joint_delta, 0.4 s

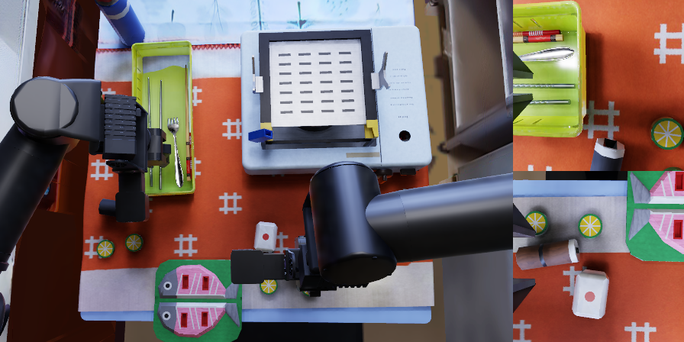R joints -66 -27 105 -118 -81 74 -24, 216 -56 77, 1 6 -100, 100 3 1, 41. L joints -32 31 -40 -71 -69 -65 -67, 402 221 43, 1 0 -100, -5 100 0, 15. Camera 230 11 843, 19 2 -98, 1 -100 -2

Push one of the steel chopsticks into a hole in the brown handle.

R439559576506538493571502 L500500500500500500500501
